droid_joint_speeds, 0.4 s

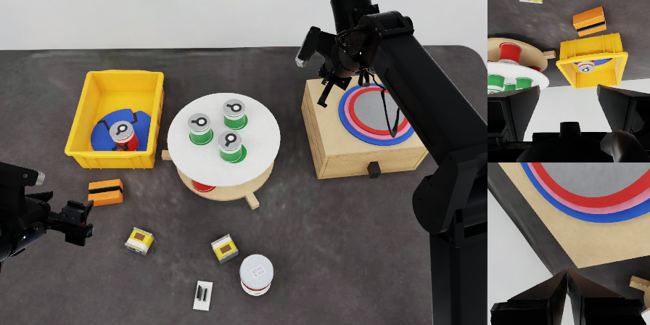R joints 14 131 129 -55 5 -48, 561 -184 156, 51 5 -86, -76 49 -43, 0. L joints -1 46 47 -45 9 9, 257 270 202, 68 -18 -71, 26 97 1, 64. Camera 6 -3 734, 51 0 -86, -1 -100 -1

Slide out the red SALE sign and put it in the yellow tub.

[-0.13, 0.12, 0.16, -0.06, -0.06, 0.59, 1.00, 0.00, 0.00, 0.00, 0.00, 0.00, 0.00, 0.27]
